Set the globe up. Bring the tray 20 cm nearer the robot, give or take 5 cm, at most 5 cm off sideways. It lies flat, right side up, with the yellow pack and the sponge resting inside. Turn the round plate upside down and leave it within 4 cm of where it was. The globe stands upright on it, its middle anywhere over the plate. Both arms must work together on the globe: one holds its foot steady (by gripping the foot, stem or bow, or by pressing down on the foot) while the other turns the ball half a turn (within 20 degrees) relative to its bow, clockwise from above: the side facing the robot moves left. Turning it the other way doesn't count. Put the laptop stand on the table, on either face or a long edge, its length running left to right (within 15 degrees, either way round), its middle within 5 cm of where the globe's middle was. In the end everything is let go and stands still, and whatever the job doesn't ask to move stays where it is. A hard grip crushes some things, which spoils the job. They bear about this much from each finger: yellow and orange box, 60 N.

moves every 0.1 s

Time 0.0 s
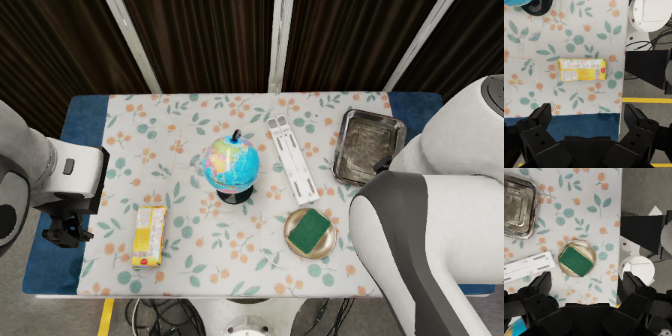C565 R548641290497600499498499400085e549555172 L423640292499600500499500400085e424555174

R497510502500496500500
R493520503500491500500
R488537506500486500500
R486545509501482499500
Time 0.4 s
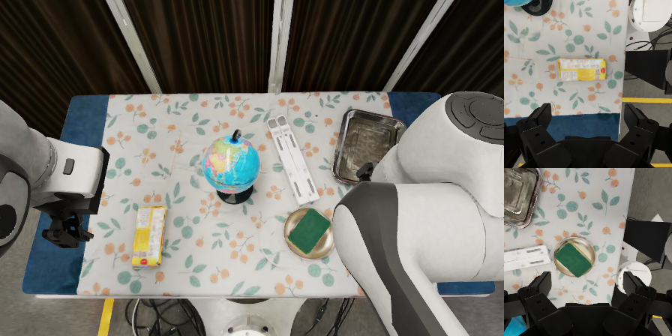C565 R544651291498600499514499401085e550553177 L423640292499600500499500400085e424555174

R484551510501480499500
R483552510501479500500
R484549510501479500500
R486547510501481500500
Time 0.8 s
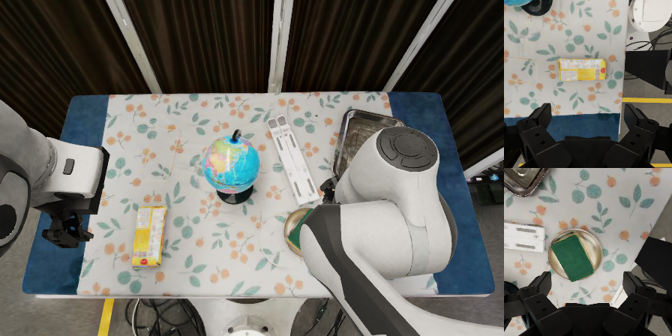C565 R537672295499600499544500410085e551549194 L423640292499600500499500400085e424555174

R487542508501483500500
R488539508501484500500
R490533507501486500500
R490531507500487499500
